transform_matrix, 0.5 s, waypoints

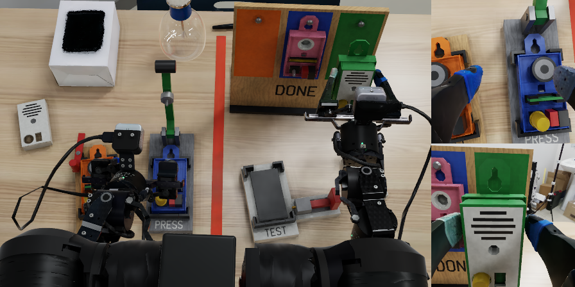R 412 -227 202, 100 -2 4, -2 -100 2, 60. L 293 124 81, 68 -11 -73, -6 -99 9, 72. Camera -99 -8 1012, 42 1 -91, 2 -100 0
right matrix: -0.041 -0.025 0.999 0.412 0.022 -0.999 -0.024 -0.227 0.999 0.021 0.041 0.202; gripper: 0.060
left matrix: 0.732 -0.065 0.679 0.293 0.016 -0.994 -0.113 0.124 0.682 0.093 -0.726 0.081; gripper: 0.072

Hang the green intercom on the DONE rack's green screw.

right matrix: -0.100 -0.046 0.994 0.441 0.018 -0.999 -0.045 -0.236 0.995 0.014 0.101 0.211; gripper: 0.019
left matrix: 0.732 -0.068 0.678 0.294 0.016 -0.993 -0.116 0.123 0.681 0.095 -0.726 0.081
